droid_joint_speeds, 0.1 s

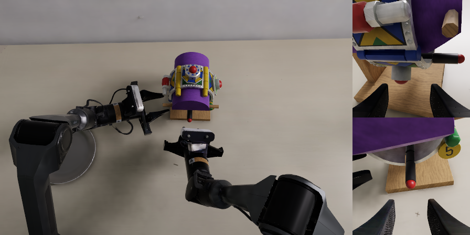R joints 54 117 -49 74 -47 -15, 334 -19 80, 86 10 -50, -3 -97 -24, 35. L joints -6 134 -66 74 -65 -15, 431 66 76, 34 -90 -26, -93 -28 -23, 45. Camera 10 -1 872, 43 3 -90, 1 -100 -3

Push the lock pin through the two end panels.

[-0.01, 0.00, -0.01, 0.00, 0.01, -0.01, 0.64, 0.00, 0.00, 0.00, 0.00, 0.00, 0.00, 0.54]
